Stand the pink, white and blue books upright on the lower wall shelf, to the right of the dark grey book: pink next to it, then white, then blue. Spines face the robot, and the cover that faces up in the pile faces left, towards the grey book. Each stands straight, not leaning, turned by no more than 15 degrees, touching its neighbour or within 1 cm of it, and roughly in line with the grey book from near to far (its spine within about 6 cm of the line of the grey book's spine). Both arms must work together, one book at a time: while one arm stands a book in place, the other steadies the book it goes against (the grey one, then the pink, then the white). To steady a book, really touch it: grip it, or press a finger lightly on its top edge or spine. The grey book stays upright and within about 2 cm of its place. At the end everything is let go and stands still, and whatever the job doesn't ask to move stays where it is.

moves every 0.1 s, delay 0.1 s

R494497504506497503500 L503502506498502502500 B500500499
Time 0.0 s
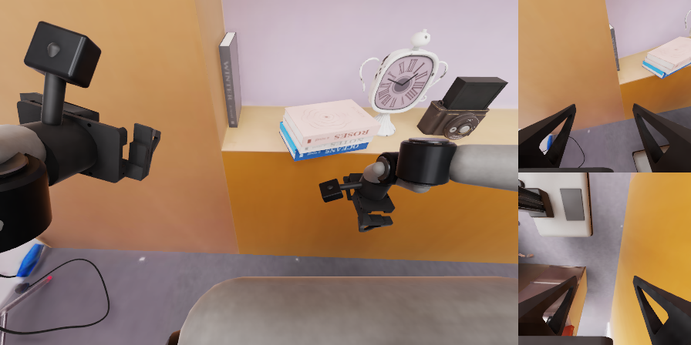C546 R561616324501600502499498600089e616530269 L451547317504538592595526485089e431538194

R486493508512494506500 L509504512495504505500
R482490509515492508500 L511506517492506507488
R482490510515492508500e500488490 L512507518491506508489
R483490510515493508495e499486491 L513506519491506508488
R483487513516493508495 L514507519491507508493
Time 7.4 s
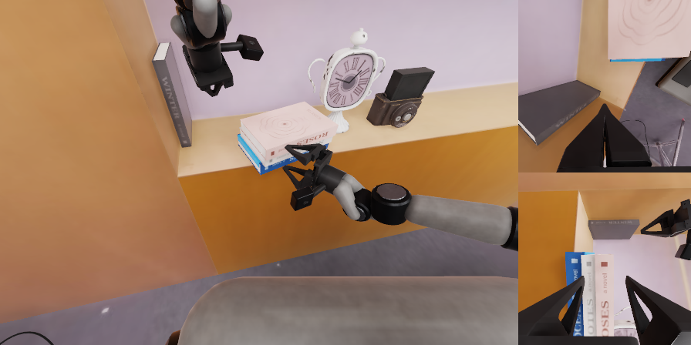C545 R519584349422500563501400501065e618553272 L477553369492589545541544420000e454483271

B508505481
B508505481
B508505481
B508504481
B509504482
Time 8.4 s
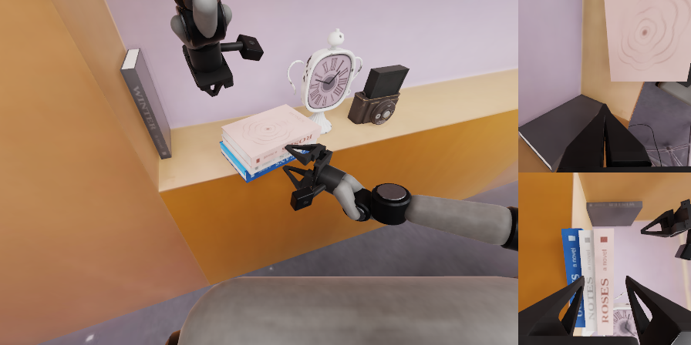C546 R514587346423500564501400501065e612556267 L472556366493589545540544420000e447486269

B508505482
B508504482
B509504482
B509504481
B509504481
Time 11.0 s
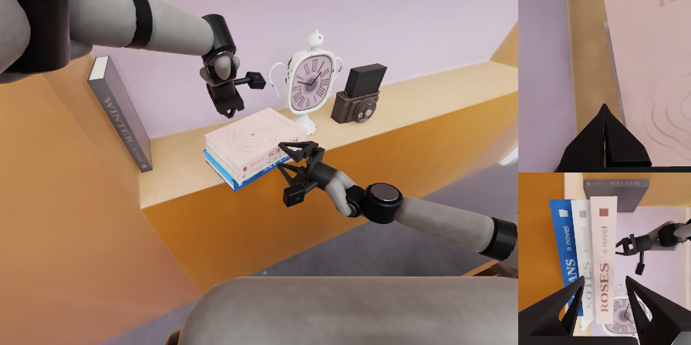C545 R514589351422500563500400500065e615568269 L480587389503593538543533416000e458506294

Re499509495 L511514492
Re499511494 L517507486
R500502499 L510501491
R499502499 L510502489
L512503488
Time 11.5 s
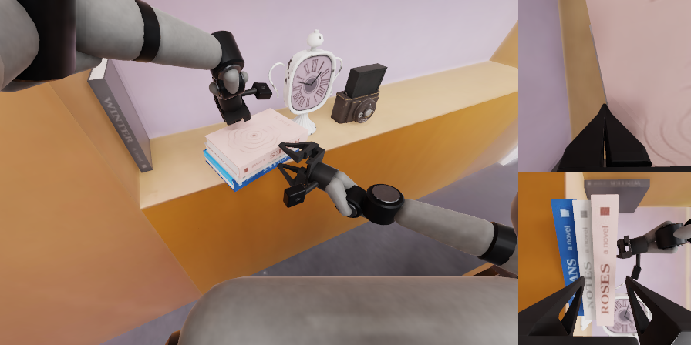C545 R514589351422501563500400501065e615570267 L484591386502592540542536417000e457508295

L514504487
Re499507496 L511505490
Re499508495 L510506490
R499501498 L511506489
R499501498 L512507488
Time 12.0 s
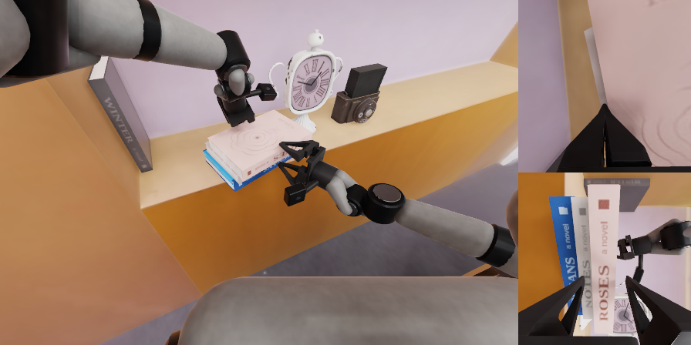C545 R514589351422501563499400501065e615572266 L487590383501591542543537417000e457506294

L511507489
L511507489
L511508489
Re499507496 L512508489
Re498508496 L511508489497501498500
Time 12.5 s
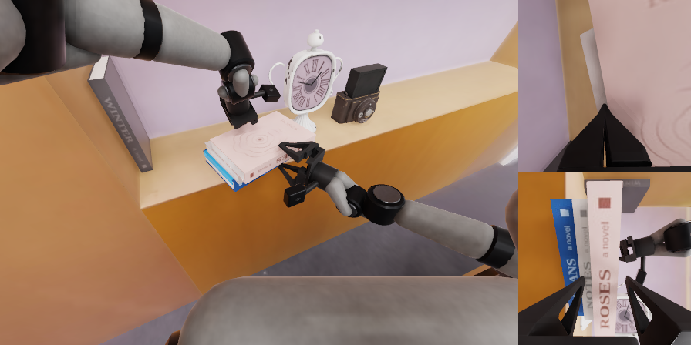C545 R514589351422501563499400500065e614572266 L489590382501591542543538418000e457506293

R499501499 L510508490497501498500
R499501499 L509509491497501499500
L509508492497502499500
L509508492497502499500
L509509492497502499500
L509509492497502499500
L509508492497502499500
L509509492497502499500
R498500502500500500494 L506494496497502499500
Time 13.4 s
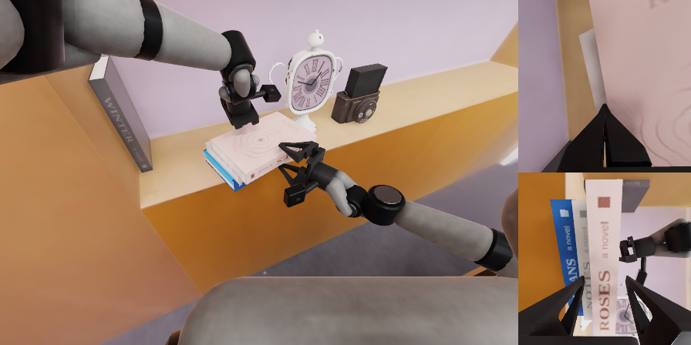C545 R514589351422501563500400501065e614574265 L489590381501591542543538418000e457506293

R496501503500500500494 L504480500497501499500
R497501503 L502479503
R500502503500501500460 L499471505501500502500
R501502502500501500460 L493466502501499504500
R501502502500501500460 L491459503502499505500
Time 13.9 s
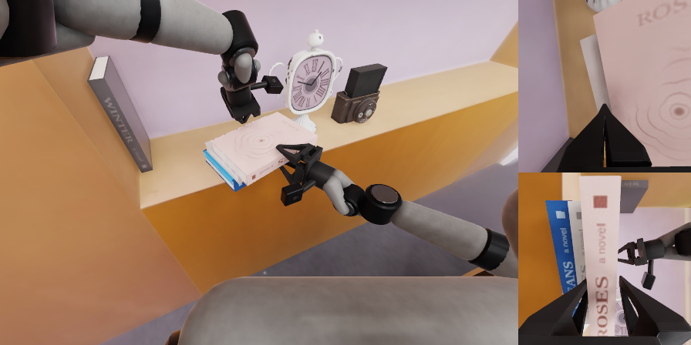C545 R512589351422500563500400500039e613575266 L490582379502593537543533416000e459502291

R501500501500500500467 L494472503502499503500
R501500501500500500467 L493473502501499503500
R501500501500501500467e499505497 L492469499500499504500
Re499506496 L490458501502498506500
R502501501 L494470502502499504500
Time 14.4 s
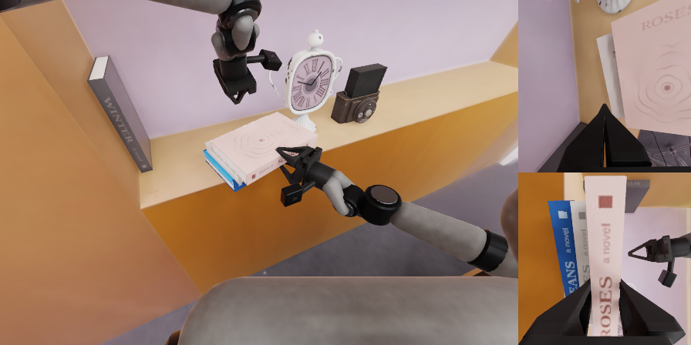C545 R512589351422500563500400501034e613576265 L486565379494593537542536417000e462495286

R500495501 L494474501501499504500
R499489501501500499490 L491471499500499505500
R497484500502500498490 L490461500501499506500
R498485500 L494470501502499504500
R491483498504501497490 L488476499501498504500
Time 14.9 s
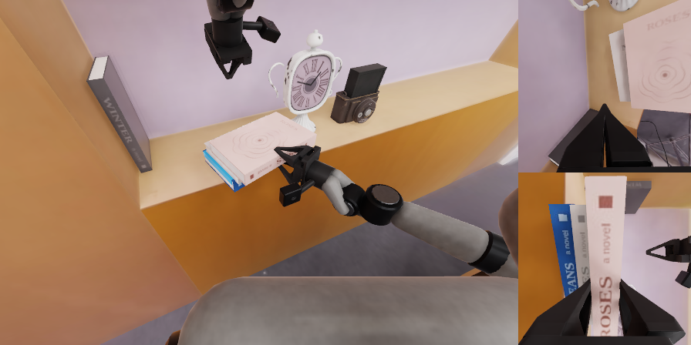C545 R511588350422503563497400502034e613576265 L483551379488592538541539418000e466490281

R484480495506502494490 L481476497500498506500
R479477493508501492490 L477467497501498507500
R487481496506501496490e499490511 L487474499502499504500
R488482497506501496490e499487514 L481484497501499504500
R485478498509502493490 L470489494500498506500
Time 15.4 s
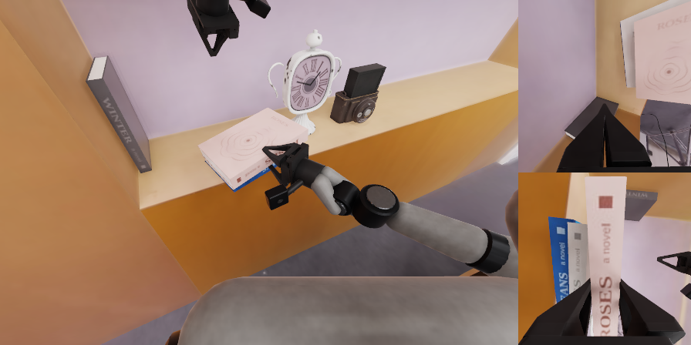C545 R504585346423509564486401497034e612575267 L475540378479591537540542419000e468486276

R481476497510502491490 L463487493500498507500
R487479498507501496490 L477488496501499504500
R488480497507501496490e497487515 L478494496501499504500
R485479497510502494490e495485519 L470499494500499505500
R480477496511501492490 L463500492500499506500
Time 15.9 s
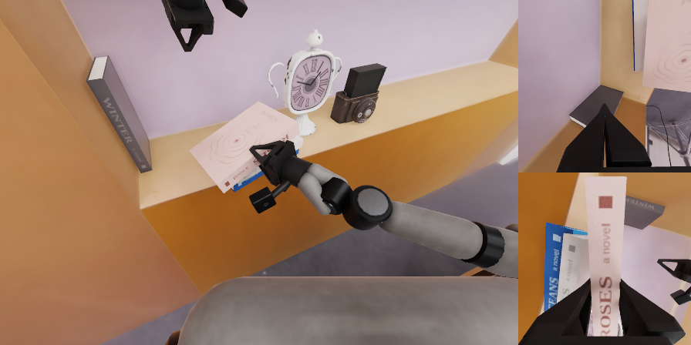C545 R497582343426516566470405490034e610572272 L462537375470589535539545420000e465485273

R488478502509502496490 L473497495501499504500
R487480500508501497490 L475497496501500504500
R485483497509502494490e491488519 L469497495501500505500
R481484495510501493490e488485522 L463499493500499506500
R487480500509501496490 L472497495501498504500
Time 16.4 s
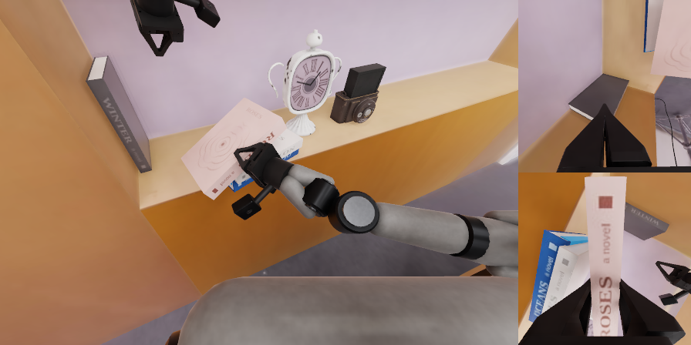C545 R489582340430522568455412482034e606570279 L447538371462587533538547420000e461484269

R488479502510502497490 L476498496501499504500
R484484497510501494490 L470498495501500505500
R480487495509501493490e484489521 L463499494501500506500
R486483499508500497490e488486518 L472497495502499504500
R486480502510500497490 L475497496501499505500
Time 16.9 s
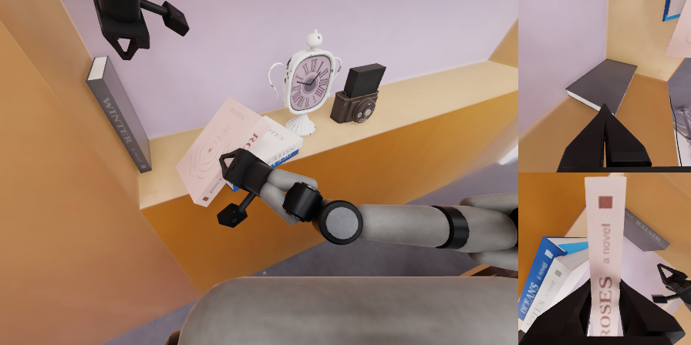C545 R482582337435526571442422476034e601567286 L431539367455584531537549421000e457485266

R483482502511502495490 L470497495501500506500
R479486498509501493490 L463499494501499506500e484504493
R485484499507500498490e486490515 L474497496501499504500e485504494
R479483501510500495490e479487520 L485507497
R472486504512502490490 L490517497500500501500
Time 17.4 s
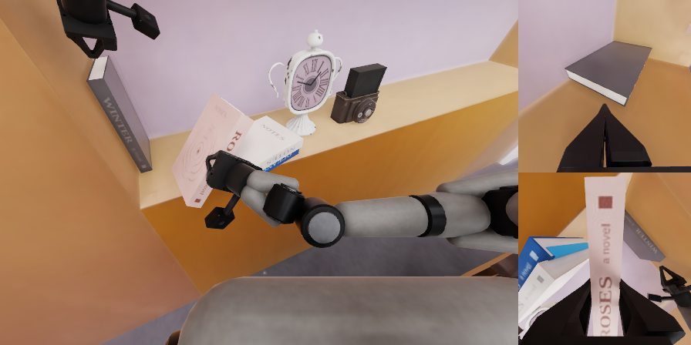C545 R475582336440528575432433470034e593564293 L418537365448580531535553422000e452486263

R463483504514501487490 L494517499
R460483502514499487490 L495514500
R461485505513500487490 L496512500
R461487507512501487490 L498513500
R461488510512501487490 L499509500
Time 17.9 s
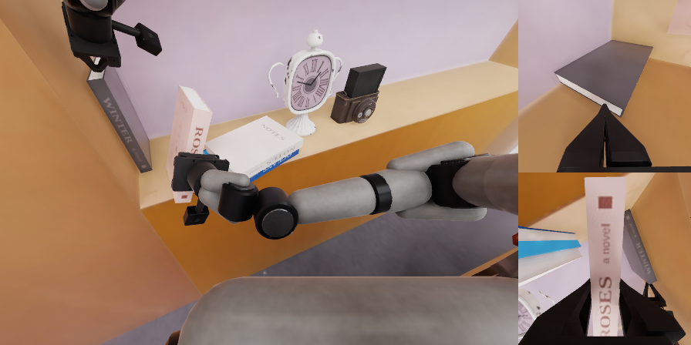C545 R460581339450529582416461462034e575560303 L416544365447579531533553422000e450487264

R462488511511501487490 L498505500e493504501
R476488508508500493490e472483508 L499505500e492504501
R479489507506500495490e476484506 L499507498
R479491508506501494490 L498506498
R478488508507501494490 L499506498
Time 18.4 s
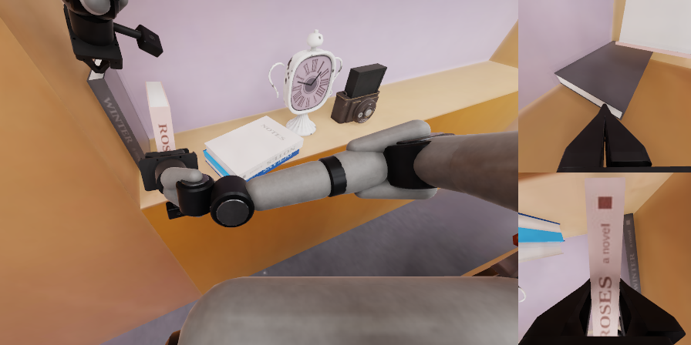C545 R447582343457528586410484460034e559555308 L417544365447578533533555423000e448488264

R481488506506500496490 L499506498
R488488504504500498490 L499506498
R490488504503500499490 L499506498
R490488505503500499490 L499506498
R489488505504500499490 L499506498
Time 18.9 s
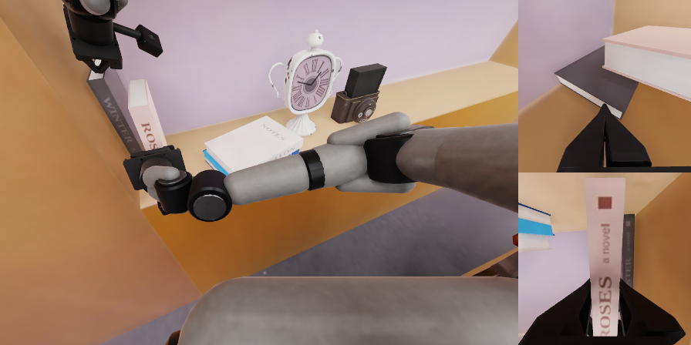C545 R441582345460527588409495460034e552552308 L416544365447578533533555423000e448488264

R490488505504501500490 L500505498
R491488504503501500490 L500505499
R491489504503500499490 L499505499
R491489504503500499490 L499505499
R492488504 L499505499
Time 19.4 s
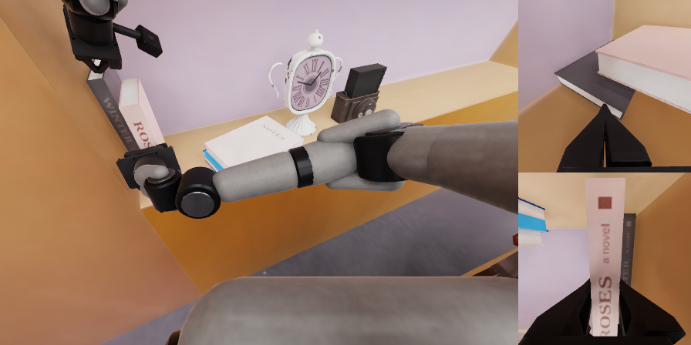C545 R438582346462526589408500460034e548551308 L416544365447578533533555423000e448488264

R495489503 L499505499
R496489502 L499505499
R497490503 L499505499
R497490503 L499505499
R497490502 L499505499
R497489502 L499505499
R497489502 L499505499
R497489502 L499505499
R490492510502499502490 L499505499
R482495517502498502490 L499505499
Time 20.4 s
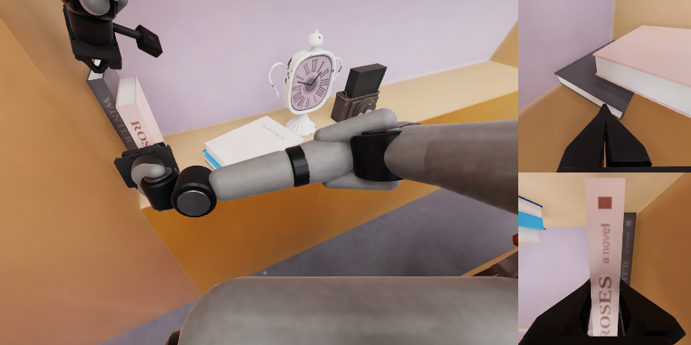C545 R437581347462526589408501460034e546551308 L416544365447578533533555423000e448488264

R480499520502498502490 L499505499
R481501517501498502490 L499505499
R483499514501498502490 L499505499
R486497512 L499505499
R491500508 L499505499
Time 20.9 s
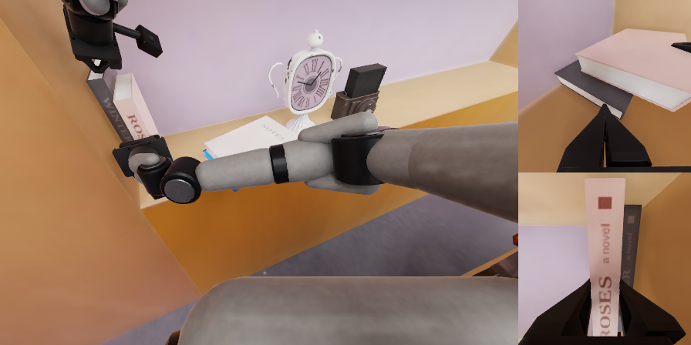C545 R430583357461524589409501459034e539552307 L416544365447578533533555423000e448488264

R494502505 L499505499
R497505503 L499505499
R498507501 L499505499
R500505500501499501516 L499505499
R500504500500499501516 L499505499
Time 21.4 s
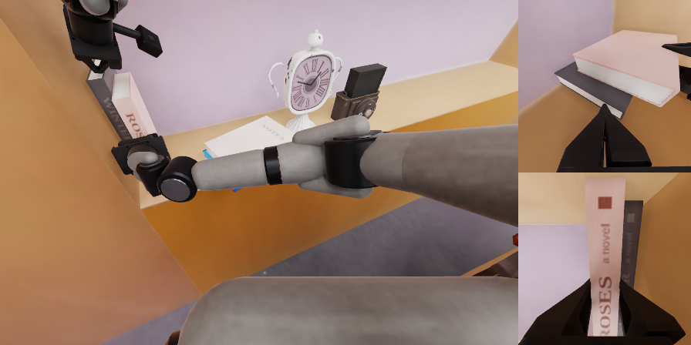C545 R428584359460522589409501459034e537553306 L416544365447578533533555423000e448488264

R500504500500499501514 L499505499
R501505500 L499505499
R501505501 L499505499
R501505501 L499505499
R501505501 L499505499
R501505501 L499505499
R501504500 L499505499
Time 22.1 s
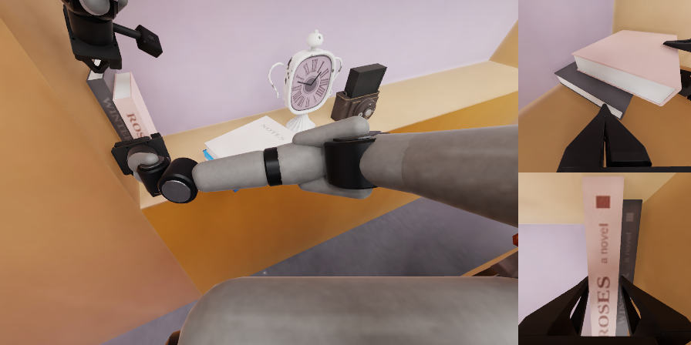C545 R427584358459522589409500458047e537553306 L416544365447578533533555423000e448488264

R505503491 L499505499
R509503481 L499505499
R511503477 L499505499
R513503481 L499505499
R511502491500501499462 L499505499
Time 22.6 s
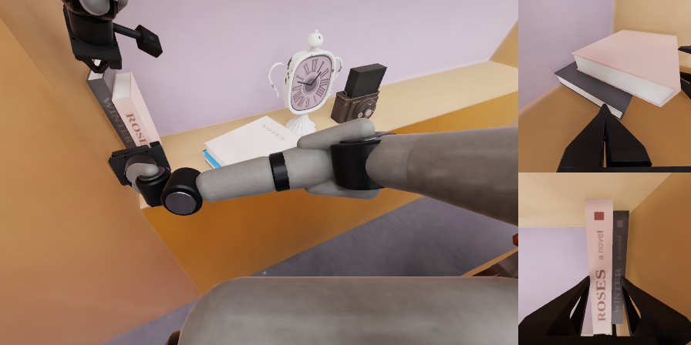C545 R430584349458522588410499457048e540554306 L416544365447578533533555423000e448488264

R509502501500501499462 L499505499
R507503505500501499476 L499505499
R505503503 L499505499
R500502506 L499505499
R497502511 L499505499
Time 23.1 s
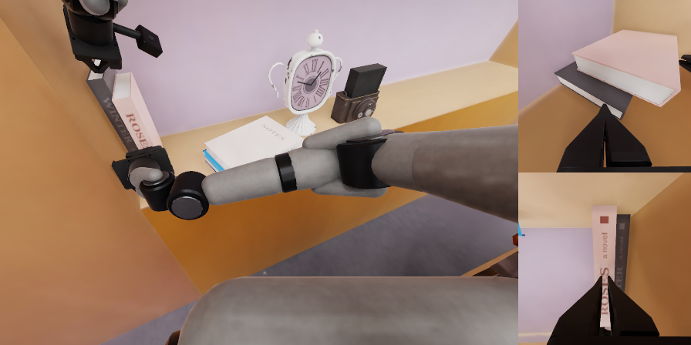C545 R432585349459522588409500458008e541553307 L416544365447578533533555423000e448488264

R496502515 L499505499
R494501512 L499505499
R494502510 L499505499
R497503511 L499505499
R498504510 L499505499
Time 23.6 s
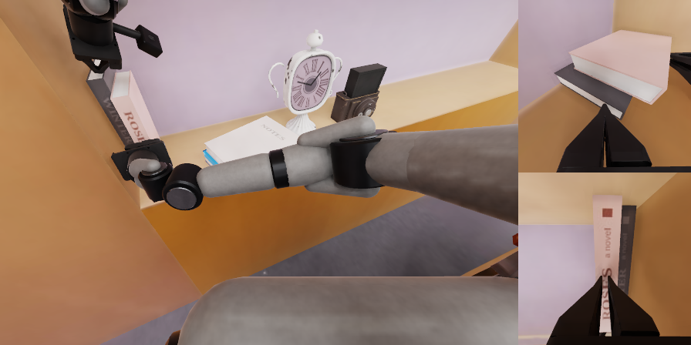C545 R429583355459521589409500458008e539553306 L416544365447578533533555423000e448488264

R500505507 L499505499
R501505507 L499505499
R501505507 L499505499
R501506509 L499505499
R500506508 L499505499
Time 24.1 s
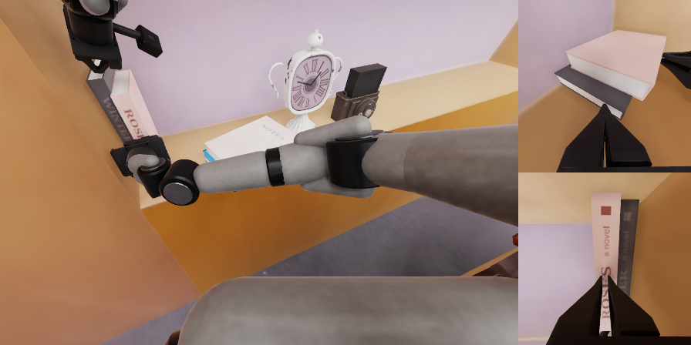C545 R428583357458521589410500457008e537553306 L416544365447578533533555423000e448488264

R501506508 L499505499
R502505505 L499505499
R503505504 L499505499
R503505503 L499505499
R502505503 L499505499
R502505503 L499505499
R503506503 L499505499
R503506503 L499505499
R503506503e499497500 L499505499
R503506503 L499505499
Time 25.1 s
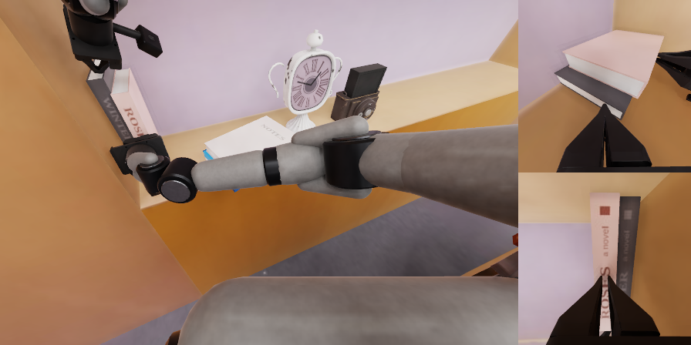C545 R427583358458521589409500457008e536553306 L416544365447578533533555423000e448488264

R504505504 L499505499
R502503503 L499505499
R502503502 L499505499
R509502489 L501496499
R515501476 L503487500
R513502480 L503486501
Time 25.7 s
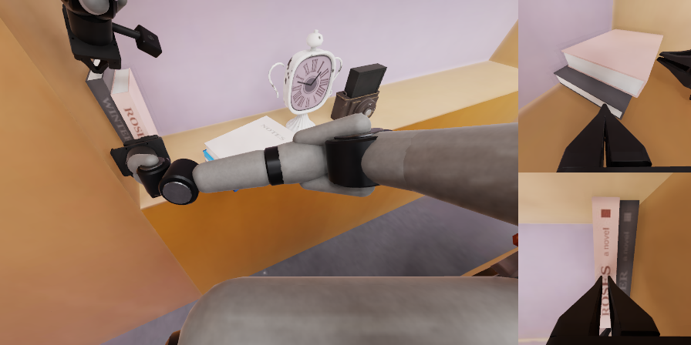C545 R428583355458521588410500457008e538552306 L416544364447579531534553422000e448488264

R521502488497501503506 L506484505
R532502488495501507506 L508479507
R533504487494500507500 L509477507501502500500
R536505494494501508507 L518481514502503498500
R539503497492501510507 L525486519502503496500
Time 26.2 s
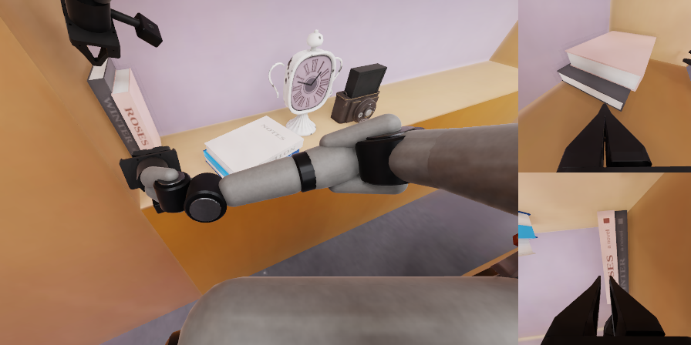C545 R438582345454522586411488456015e551553308 L419539365449581529536551421000e450487265

R535504498493500509500 L526491518502503496500
R535505498493499509507 L527499516501503495500
R537504495492498511507 L531501515501503493500
R533504496493499510500 L529499514501503494500
R535506497493500509507e534498491 L530500511501503494500
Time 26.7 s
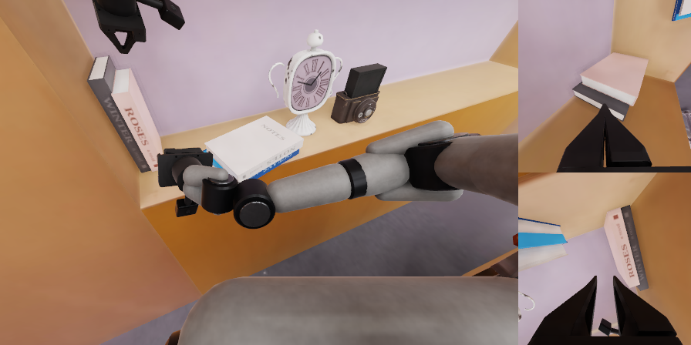C545 R455581343448523582416466457025e570555306 L432537373458584533536549421000e454487270

R536504494492499511506e537497488 L532501510501503493500
R533503495493499509500 L530501509501503493500
R535504499493500509507 L530501510502503493500
R537504495491499511507 L531501510502502493500
R534506495491499510500 L528500510502502494500
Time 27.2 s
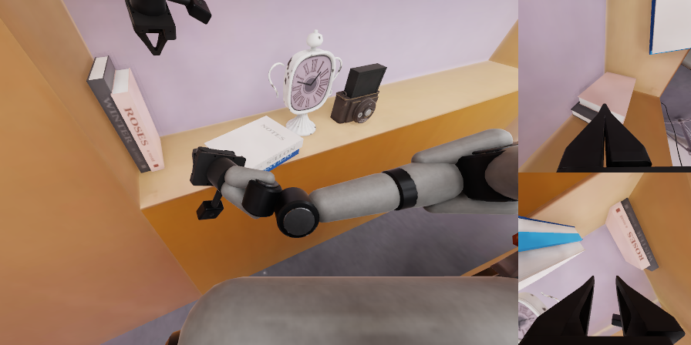C545 R470579340441521578426447459035e586554300 L447539377471589534539544419000e456488273

R535506496492500510507 L529502511502503494500
R537504495491500511507 L529505512503503493500
R534505495492500509500 L527506511502502494500
R535505497492500509507 L525510510502502495500
R537503495491499512507e528484474 L526514511502502494500
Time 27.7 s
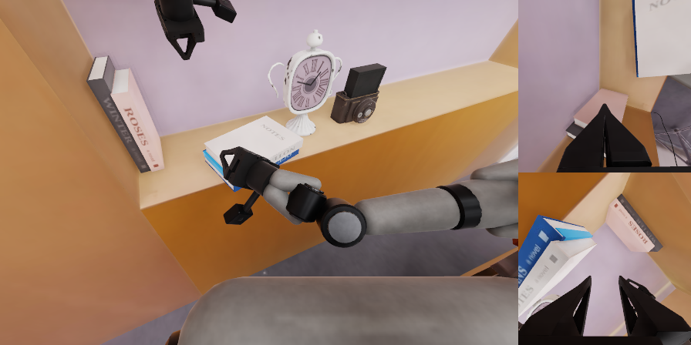C545 R486579337435519574439429465044e601552289 L461543381483592536540540418000e457490278

R535503497492500510500e523481477 L522514510502502495500
R534506499492501509507 L520519509502502496500
R532503500492499512507 L519523510502502495500
R527505501493499509500 L517522508501502496500
R522514504492500508500 L513525507502501497500
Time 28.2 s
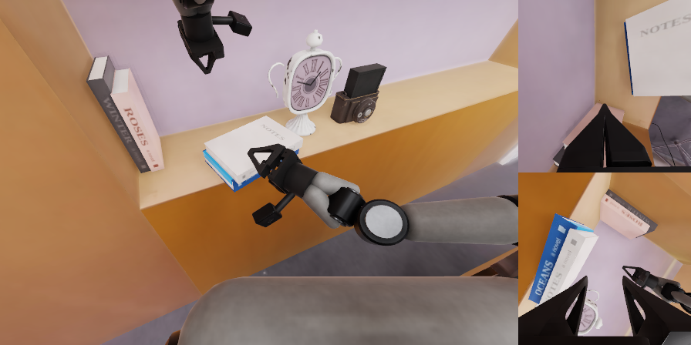C545 R501579336430514570456414473055e612547278 L470554385493593537542537417000e457494284

R518513507491499512500e505497493 L513526508503502497500
R515513506492499510500e503497496 L510524506501502498500
R514518512493499509500 L507525507501501498500
R510518517493498512500 L510527509503501498500
R509522514492499509500 L509525507502501498500
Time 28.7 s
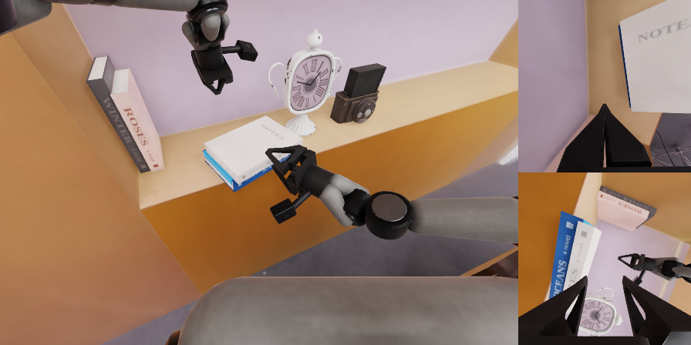C545 R508583341426508567474405482055e614547275 L474568388497593538542535417000e455500289

R504520511492499509500 L508524505501502498500
R502515513493498510500 L509519507502502498500
R504517513493499509500e499528496 L509517507502501498500
R503514509494499507500e500529492 L508515506
R501514501495499504500 L505505506503501499500
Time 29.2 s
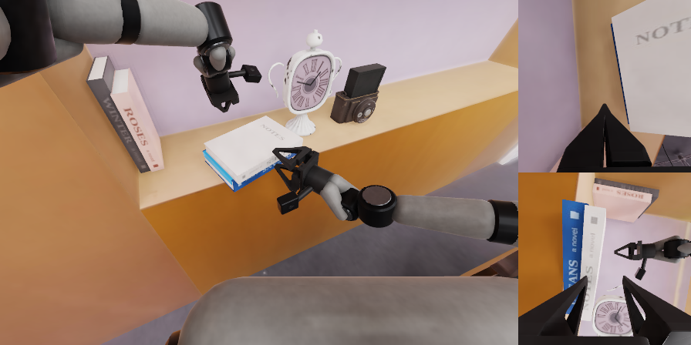C545 R511590349424503565489401491055e613557276 L477582389500593537542533415000e454506293

R500513500495499503500 L503502506503501499500
R502510505496500503500 L503502506503500499500
R502508506497500504500e499520493 L503505506
R501506503497499504500e499524490 L503503506
R500511499496499503500 L504501506
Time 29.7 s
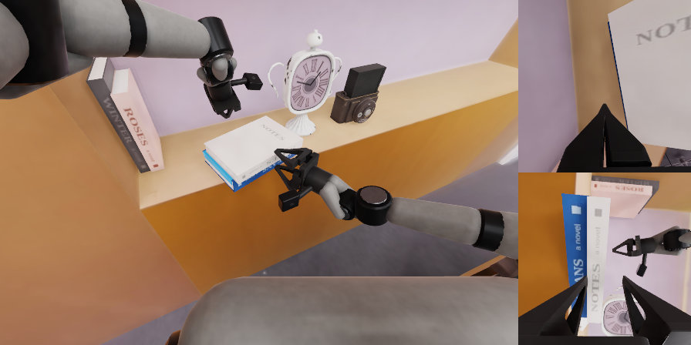C545 R512594352423501564495400496055e612564274 L477586389501593537542533415000e454509295

R498510498496499503500 L504500506503501499500
R500506502498499502500 L503500506
R502505504498500502500e498518492 L502501506
R501504502498500502500e498521489 L502498506
R498507496497499501500 L503496505
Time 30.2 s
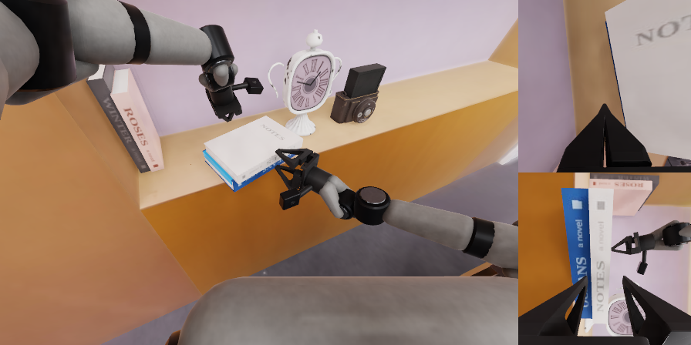C545 R513596354423500564499400498055e612571272 L478589390502593537542533415000e454510296

R497506494 L503494506
R499502498 L503494505
L503494505
L502494505
L502494505
L503494505
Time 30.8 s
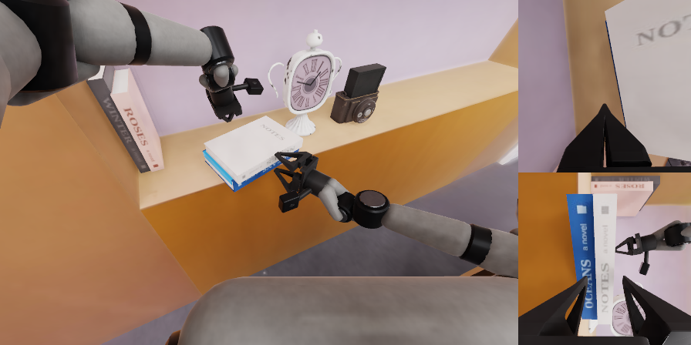C545 R512597353423501563500400500055e611574270 L478589390502593537542533415000e454511296

L502494505
L503494505
L502494505
L502505505
L502516505
L503523502
L504522501
L509511495
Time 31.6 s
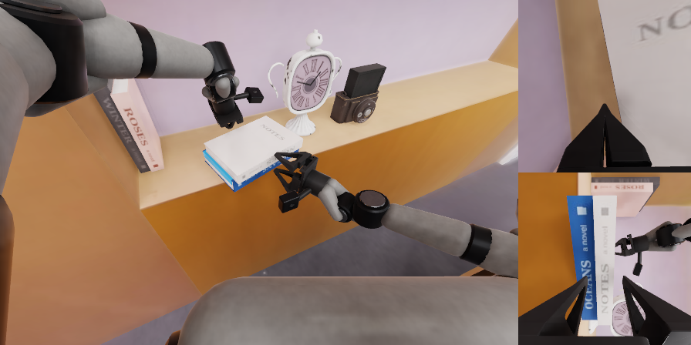C545 R512597353422501563500400500055e611574270 L479597390502593538542533416000e454514297

L514503489
L510497493
L508498493
L509499491
L510500490
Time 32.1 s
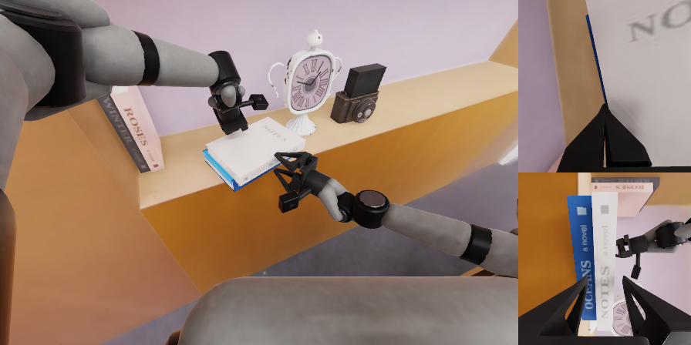C545 R512597353422501563500400500055e611574270 L482599386503592539542535416000e453515297

L508500493
L506501494
L506501493
L507502492
L508502491
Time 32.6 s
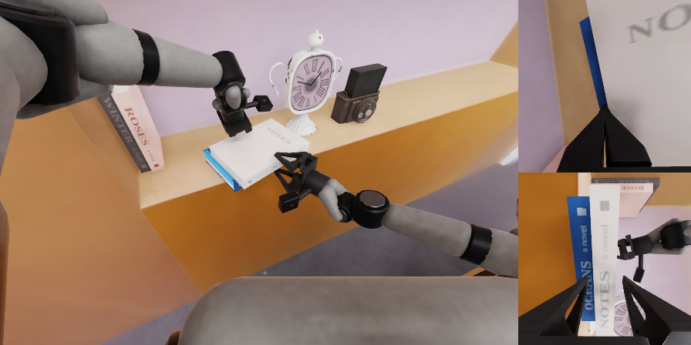C545 R512597353422501563500400500055e611574270 L485598384502591541542536417000e452514296

L508503491
L507503492
L505503494
L504503495
L504503496
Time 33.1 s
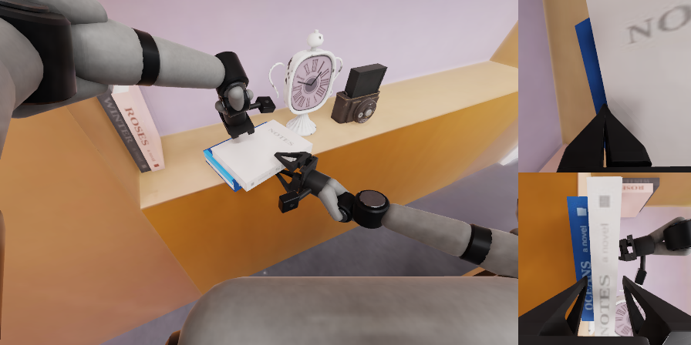C545 R512597353422501563500400500055e611574270 L486598382502591541542536417000e452513296

L503503496
L503503496
L504503496
L503503496
L503503496
L501489500
L499475505
L498476506
R500500500500500500460e498514491 L495469507502499502500
R500500500500500500460e497516489 L493463503501499503500
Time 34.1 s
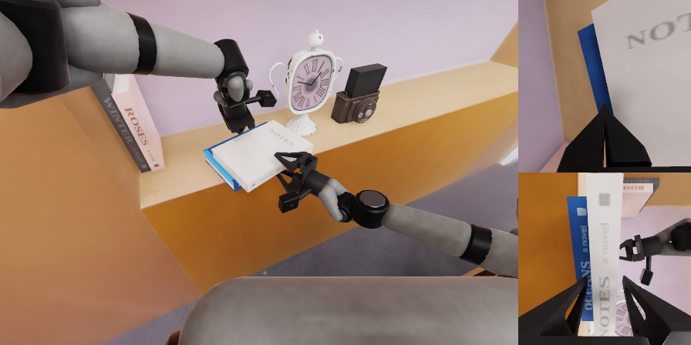C545 R512597353422501563499400500048e611574270 L487594381504593537542532415000e453510295

R499504498499500501460 L493455505502499504500
R498500498500500501472 L495468506503500503500
R499499499501500501472 L494470504503499502500
R499499499501500501472e497511493 L493465501501499503500
Re497513492 L490455502502499504500
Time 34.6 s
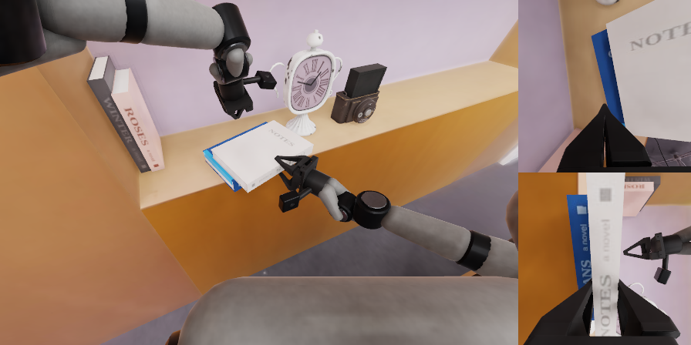C545 R512597353422501563500400501029e611578267 L485579380499594535541532415000e455503291

L494467504503500503500
R497494498500500500490 L493471502502499503500
R496487498501500499490 L491467500501499503500
R496482499502500499490 L490456502502499504500
R498485501e500502498 L494467503503499503500
